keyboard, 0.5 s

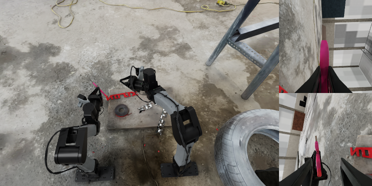R -84 753 550, -87 30 40, 40 90 20, 45. L -240 790 522, 1 -1 100, 2 -100 -1, 13. Camera 949, 1 85 53, 100 -1 0

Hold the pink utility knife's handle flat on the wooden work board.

R> a12 f2 s4 k3 q5 j5 x1 L> d21 r22 w18 i6 l6 x7
